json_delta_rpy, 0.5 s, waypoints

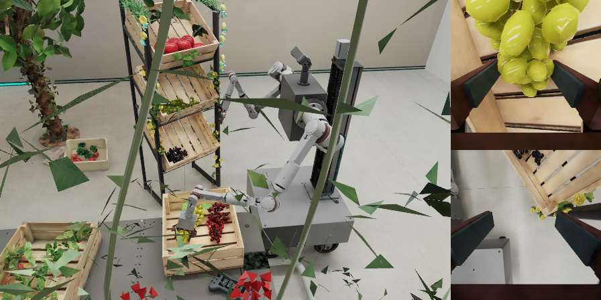R 408 -417 261, 29 0 -96, -5 -100 -1, 78. L 682 401 32, 23 -13 -96, -95 18 -25, 65. Camera 582 1624 1419, -8 -82 -56, -99 10 0

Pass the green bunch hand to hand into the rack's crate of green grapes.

{"right": {"position": {"x": 0.0, "y": 0.2, "z": -0.2}, "rotation": {"roll": 0.0, "pitch": 0.0, "yaw": -0.1}}, "left": {"position": {"x": 5.1, "y": -15.8, "z": 201.4}, "rotation": {"roll": -0.3, "pitch": -0.8, "yaw": 0.3}, "grip": 0.32}}
